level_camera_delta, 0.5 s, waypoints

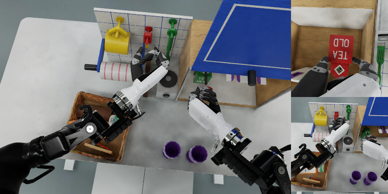R 183 617 224, 24 46 85, -97 11 22, 45, tips -3 134 203, -1 181 211, -20 118 166, -41 124 160, -62 131 156. L 13 541 327, -3 7 100, 100 2 3, 30, tips 13 118 201, 14 169 216, 27 115 170, 49 119 164, 70 124 158. Camera 757, 1 95 32, 100 -1 0

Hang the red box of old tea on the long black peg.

R500498508501500500455t500500500i500500500m500500500r500500500 L501500500499500501505t500501500i500499500m500500500
